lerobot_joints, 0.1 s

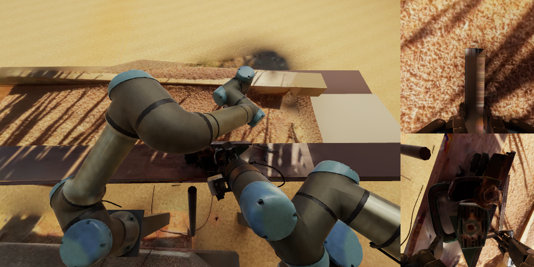R joints 133 -116 140 -138 -110 111, 234 -69 295, 51 2 -86, 81 33 49, 87. L joints 40 -36 69 -124 -90 -69, 595 -160 27, 0 0 -100, -33 94 0, 26. Camera 87 37 834, 42 -1 -91, -1 -100 1
{"right_j1.pos": 133.5, "right_j2.pos": -116.3, "right_j3.pos": 139.8, "right_j4.pos": -137.6, "right_j5.pos": -110.0, "right_j6.pos": 110.8, "right_grip.pos": 99, "left_j1.pos": 39.6, "left_j2.pos": -35.9, "left_j3.pos": 69.4, "left_j4.pos": -124.5, "left_j5.pos": -90.2, "left_j6.pos": -69.0, "left_grip.pos": 29}

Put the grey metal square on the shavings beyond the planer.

{"right_j1.pos": 132.3, "right_j2.pos": -114.3, "right_j3.pos": 141.2, "right_j4.pos": -141.2, "right_j5.pos": -109.5, "right_j6.pos": 109.6, "right_grip.pos": 100, "left_j1.pos": 39.5, "left_j2.pos": -35.0, "left_j3.pos": 69.6, "left_j4.pos": -125.4, "left_j5.pos": -90.2, "left_j6.pos": -69.1, "left_grip.pos": 0}
